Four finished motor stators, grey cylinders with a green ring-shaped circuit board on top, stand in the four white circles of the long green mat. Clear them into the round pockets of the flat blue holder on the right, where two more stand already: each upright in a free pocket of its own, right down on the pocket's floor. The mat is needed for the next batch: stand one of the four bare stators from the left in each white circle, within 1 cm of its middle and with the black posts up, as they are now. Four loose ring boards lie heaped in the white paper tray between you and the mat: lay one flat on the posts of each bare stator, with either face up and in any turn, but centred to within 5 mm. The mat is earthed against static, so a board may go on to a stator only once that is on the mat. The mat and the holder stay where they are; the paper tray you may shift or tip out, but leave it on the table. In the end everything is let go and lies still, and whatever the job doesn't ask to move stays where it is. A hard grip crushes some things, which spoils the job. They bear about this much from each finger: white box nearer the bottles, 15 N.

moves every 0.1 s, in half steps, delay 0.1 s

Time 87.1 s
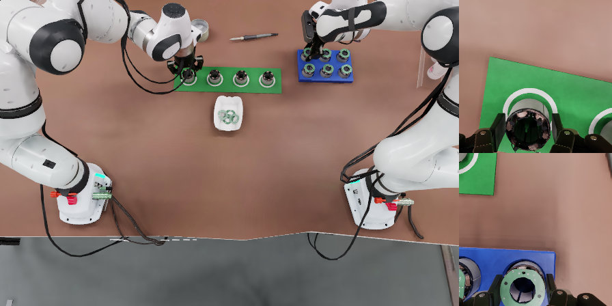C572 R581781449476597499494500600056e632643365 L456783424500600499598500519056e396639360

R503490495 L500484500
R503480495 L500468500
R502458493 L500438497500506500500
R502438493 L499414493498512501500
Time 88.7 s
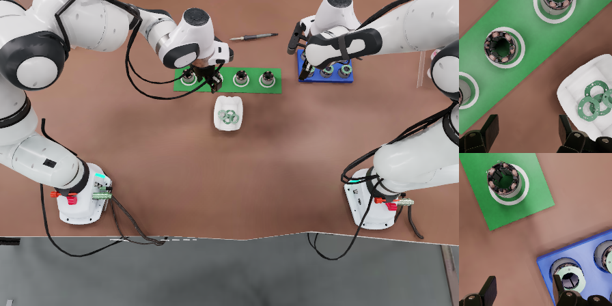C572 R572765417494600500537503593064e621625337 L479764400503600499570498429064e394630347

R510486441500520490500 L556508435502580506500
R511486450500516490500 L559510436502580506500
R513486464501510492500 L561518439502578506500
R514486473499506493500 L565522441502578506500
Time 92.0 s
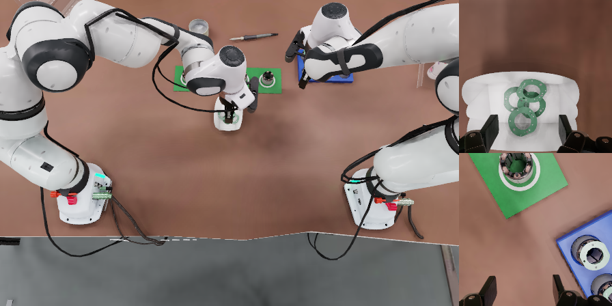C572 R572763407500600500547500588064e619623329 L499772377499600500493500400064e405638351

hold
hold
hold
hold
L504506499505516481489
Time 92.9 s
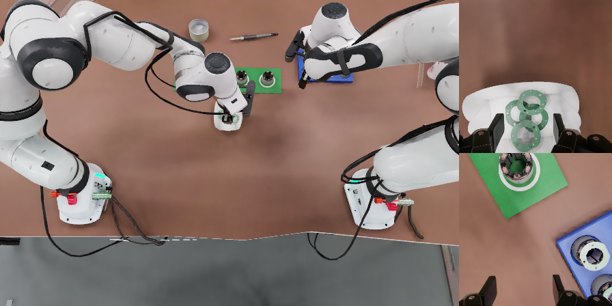C572 R572763407500600500547500588064e619623329 L501774377517598505480508402053e402636352

L500522500511540463500
L509528505510526477500
L522536505504516486500
L530540502502510493500
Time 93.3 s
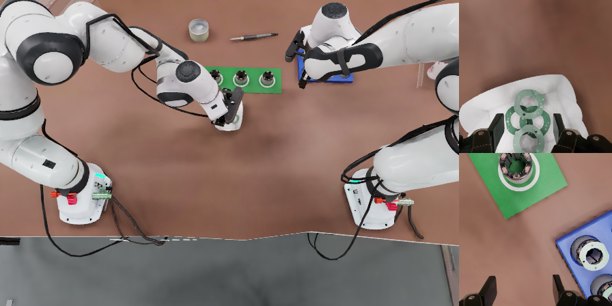C572 R572763407500600500547500588064e619623329 L500777377535593506466518408053e400637354

L533542499500508497500
L532536505500506497500
L532532511
L528528513
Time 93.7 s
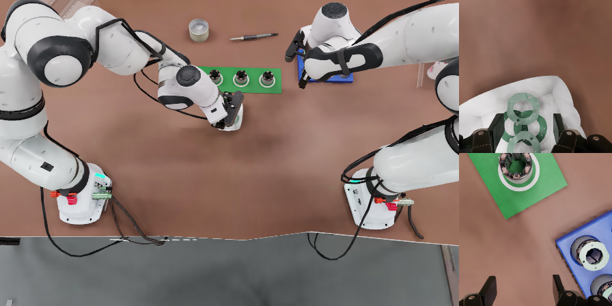C572 R572763407500600500547500588064e619623329 L501780375536593505464519409053e403638354

L526526513
L523522510
L523518510
L522516508
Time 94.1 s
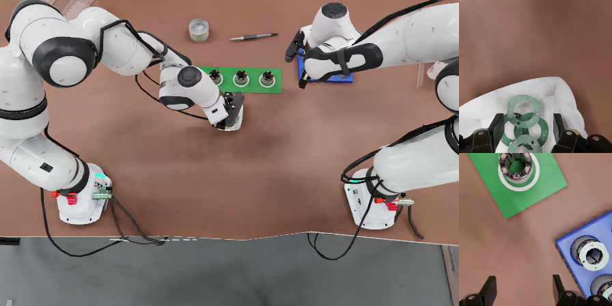C572 R572763407500600500547500588064e619623329 L501782376536593505463519409053e404640355

L523514510
L522514508
L519514508
L514514504
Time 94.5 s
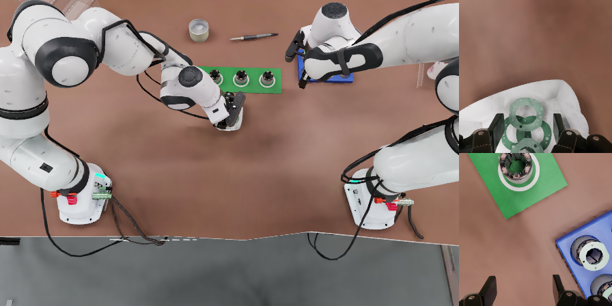C572 R572763407500600500547500588064e619623329 L503782376537593505463520409053e405641355

L507508502
L503502500
hold
L497494500
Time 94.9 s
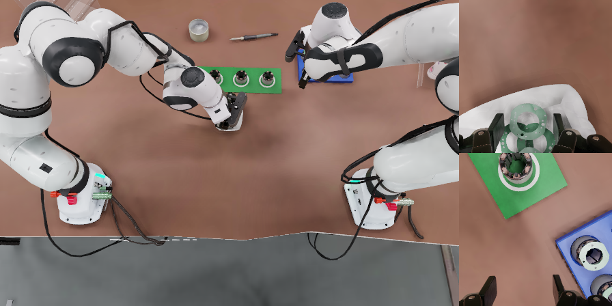C572 R572763407500600500547500588064e619623329 L504785377537593504463519409053e407643357

L496494501
L496494501
L496494501
L496494501
L496494501
L496494501
L494496499
L494496499
L493498498
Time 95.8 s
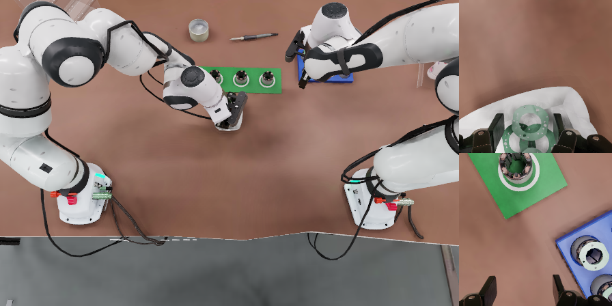C572 R572763407500600500547500588064e619623329 L505784377538592505463520409053e407643357

L493500498
L493502495
L493502495
L495502497
hold
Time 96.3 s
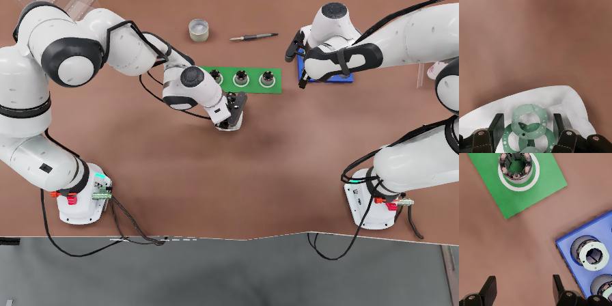C572 R572763407500600500547500588064e619623329 L504784377538593505463520409053e407642356

hold
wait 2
L501502502500500500493
L501504502500500500493
L501504502500500500494
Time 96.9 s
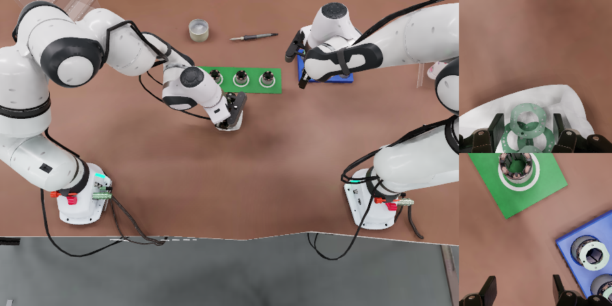C572 R572763407500600500547500588064e619623329 L504784377537593505463520409050e406642356

L501504502
L501504502
L501504502
L501504502
L501504502
L503504500
L503504500
L503502498
L503502498
L504502499
L503502500
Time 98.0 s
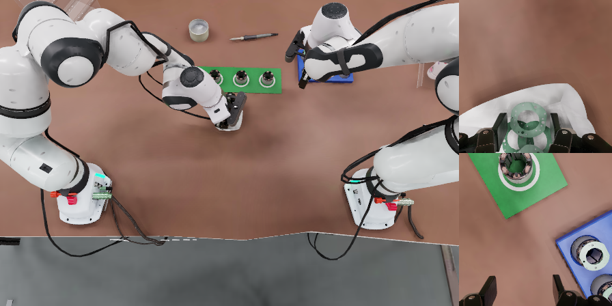C572 R572763407500600500547500588064e619623329 L504784377537593505463520409046e407642356

hold
hold
L503502500500498500483
L503502500500498500483
L503502500500498500484
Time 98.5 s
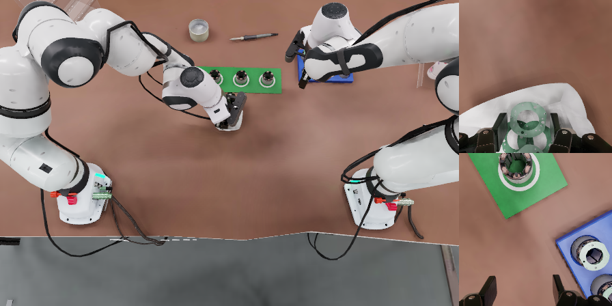C572 R572763407500600500547500588064e619623329 L504784377537593505463520409043e407642356

L504500499499498498490
L504500499499498498490
L504500499499498498490
L504500499
L504500499
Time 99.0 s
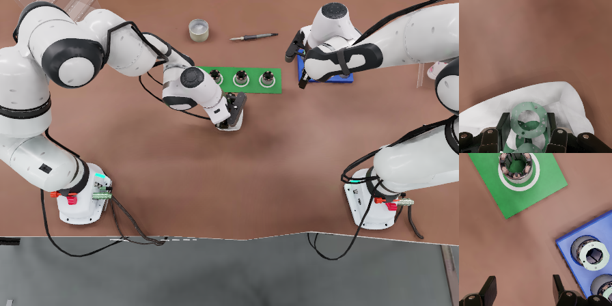C572 R572763407500600500547500588064e619623329 L504784377537593505463520409040e407642356

hold
hold
hold
hold
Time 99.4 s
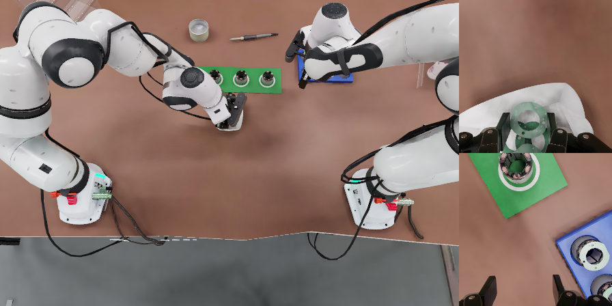C572 R572763407500600500547500588064e619623329 L504784377537593505464520409040e407642356

hold
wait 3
L498482501
L498464501
L497424502
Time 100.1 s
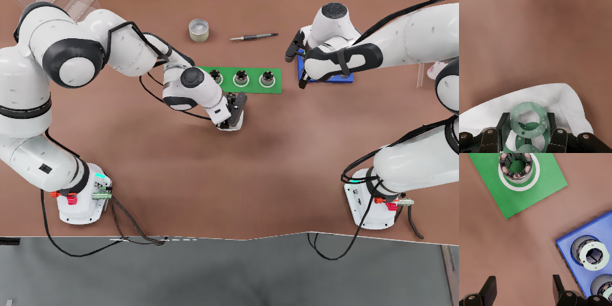C572 R572763407500600500547500588064e619623329 L505784377538592505464520409040e406642356

L489388506
L460380530501488507490
L427388550500476513490
R485500494 L395428563495456519490
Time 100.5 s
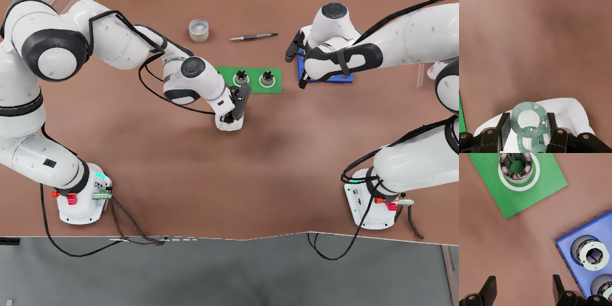C572 R572763407500600500547500588064e619623329 L508771379540591504469518407040e399638356

R470500491 L379462566490442523490
R434500478 L376484566486432524490
R404500469500498500500 L380492565483424524490
R365502459500488500500 L384492567483422524490
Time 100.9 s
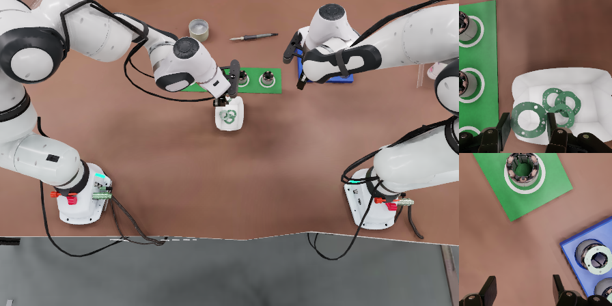C572 R569763405500600500545500589064e618623329 L495765392530595509496511401040e392632352

R339502455500478500500 L387490570485420522490
R322504453497472500500 L391486572483420521490
R319506452496472501500 L396482572483420521490
R319508452494470499500 L399482572483420521490
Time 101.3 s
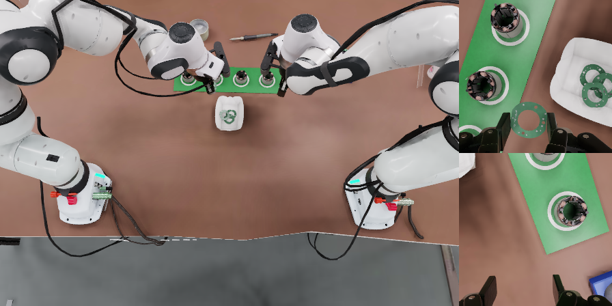C572 R547763397500600503532498595064e614624332 L480766404517598511536504407040e390630350

R320510454493470498500 L404482572481420521490
R320510454493470498500 L407484569484428518490
R320508454493472498500 L413488567484438515490
R332514460495474497500 L429504552487460510490
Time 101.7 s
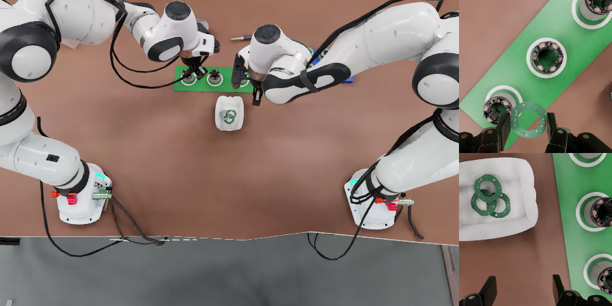C572 R522763389499600502513498599064e607630340 L465765417504600508569503428040e388630351

R343518464495476497500 L444522539489478506490
R374532473496482498500 L467536516491490502490
R398544481498488497500 L483544501491494502490
R431546494 L495538494493498501490
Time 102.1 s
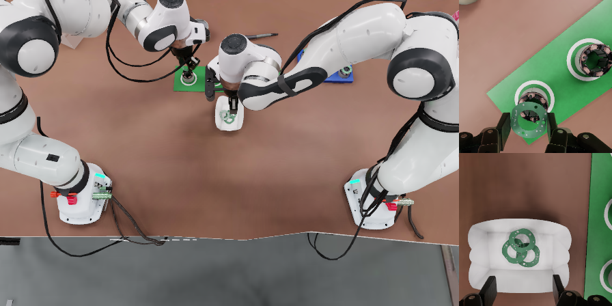C572 R501766382498600501497499600064e597637347 L456767425499600506578504437040e388631354

R454544500 L502530493
R471528505499506496500 L502516496
R482512507499508496500 L502506499
R488500507500508497500
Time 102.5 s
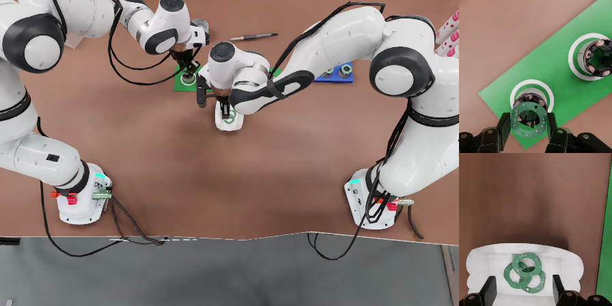C572 R495772380499600500493500600064e592643352 L456772424500600503578502438040e388633357

R489494506500508497500 L498496501
R491494505500508497500 L497496500
R492496503500508497500 L496498498
R491498502500506497500 L496498498
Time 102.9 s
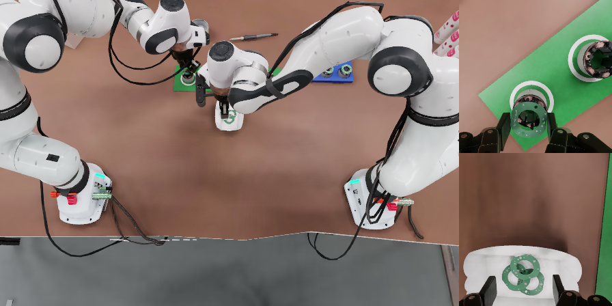C572 R494772381499600500495500600064e591644352 L457772424500600503578502438040e388634357

R493500501 L496498498
R494502499 L496498498
R497504500 L496498498
L496498498
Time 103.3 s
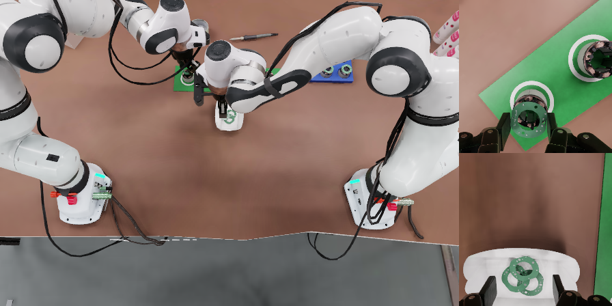C572 R493772381500600500497500600064e591645352 L456772424500600503578502438040e388634357

L498498497
L498498497
L498498497
L498498497
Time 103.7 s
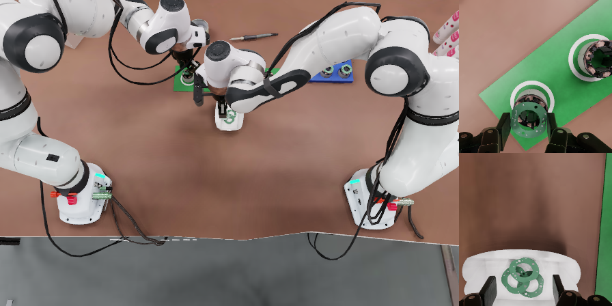C572 R493773381500600500497500600064e590645353 L456772424500600503578502438040e388634357

hold
hold
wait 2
R509506493506492508489 L500500500
R516514488511484514489 L501504502
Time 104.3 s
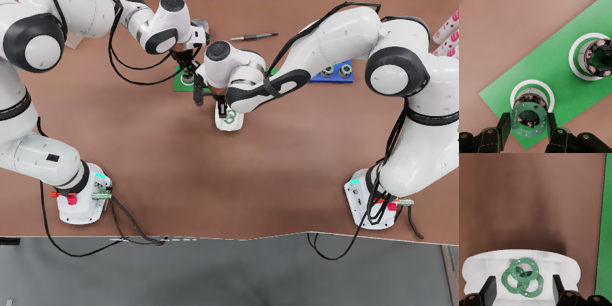C572 R493773382500600500497500600064e590645353 L456772424499600503578502438040e388634357

R517534486514480517490 L501508502
R523546487514480517500 L501510502
R523544494512488511500 L500514500
R520538499506494508500 L500516500
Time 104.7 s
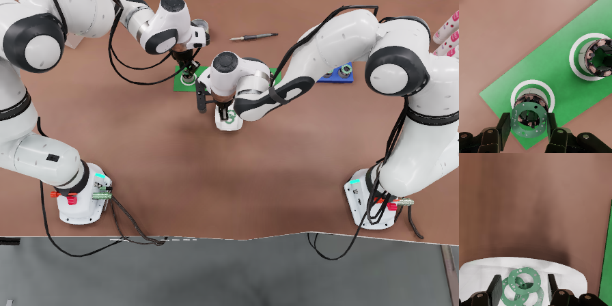C572 R492778380492600505487494599053e591645353 L456772424499600503578503438040e388634357

R514528502 L500518500
R506522501 L502520499
R500520497 L502522499
R501520494 L502522499
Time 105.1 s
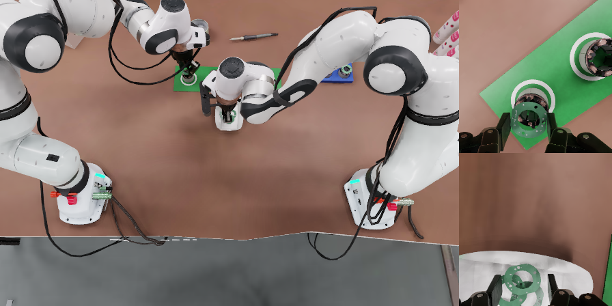C572 R494782381490599507486492599053e591646354 L456772424499600503578503438040e388634357

R501518494 L502520499
R500516497 L503520500
R500514497 L501518502
R502510499 L501518502
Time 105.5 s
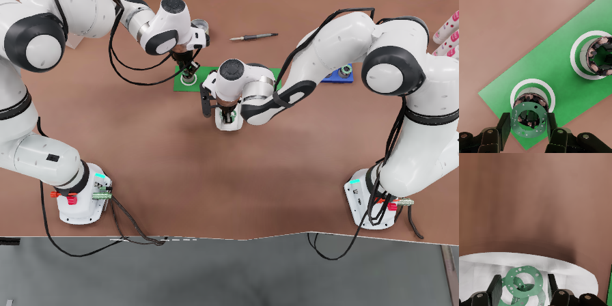C572 R494783381490599507485492599053e590646354 L456773424498600503578503438040e389634357

R499508498 L502516503
R499508498 L502516503
R499508498 L502516503
R502508499 L502516503
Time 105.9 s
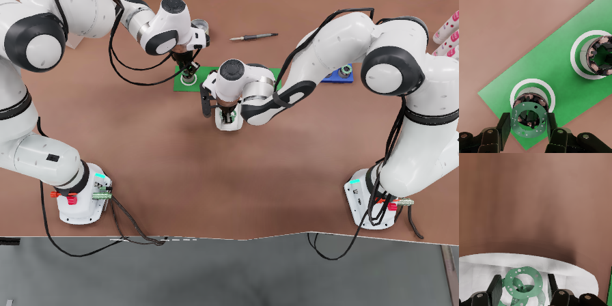C572 R494784381490599507486491599053e590647354 L456773423498600503578503438040e389634358

R503506498 L504514502
R503502498 L505510503
L504506502
L504500502
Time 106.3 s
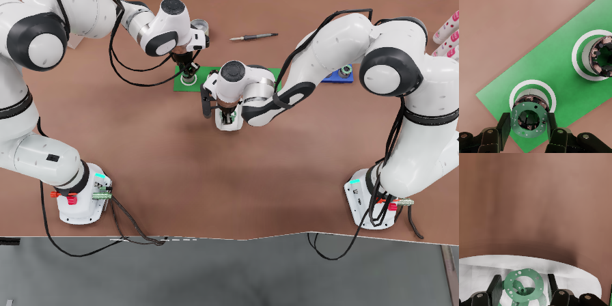C572 R494785381489599507486491599053e589647354 L456775424499600503578502438040e389635359

hold
hold
hold
hold
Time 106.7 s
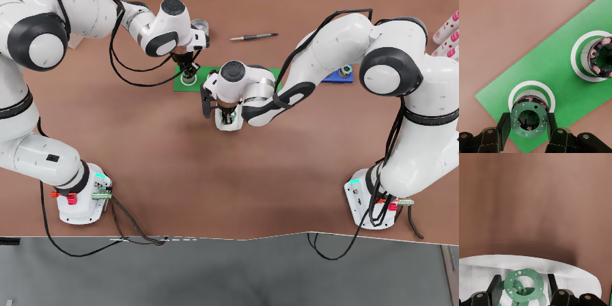C572 R494785381489599507486491599053e589647354 L456775424499600503578502438040e389635359

hold
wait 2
R503500500502500499493 L500500500500500500524
R503502500502500499493 L500498500500500500524
R503502500502500499493 L500498500500500500524
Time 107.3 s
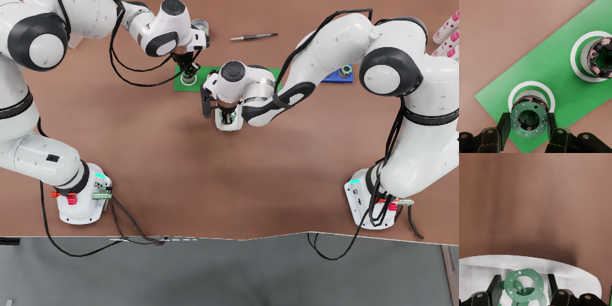C572 R494785380489599507486491599050e589647354 L456775424499600503578502438044e389635359

R504502502 L499498498500500500515
R505504503
R505504503
R504504502 L499486498
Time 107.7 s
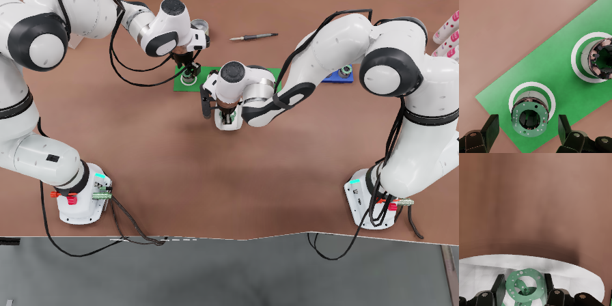C572 R494785380489599508486491599046e589647354 L456775424499600503578502438064e389635358

R504502502 L499476498
R504502502 L499458498
R504502502 L498442497
R504502502 L497440492
R504502502 L494444489
R504502502 L493460485
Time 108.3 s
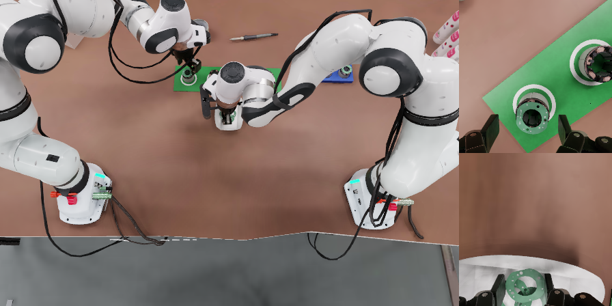C572 R494785380489599508486491599046e589647353 L457770426500600506578504438064e389633356

R504502502 L492474486494500499500
R504502502 L490486485493500501500
R504502502 L490492485492500499500
R504502502 L490492485492500499500
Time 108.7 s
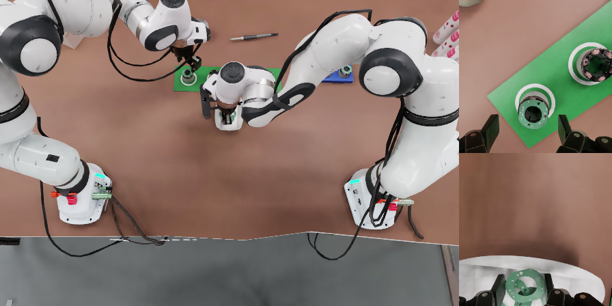C572 R494785380489599508486491599046e589647353 L457767426499600506578505438064e388632354

R504502502 L492492483492500499500
R504502502 L493492488
R504502502 L494492492
R504502502 L496494495
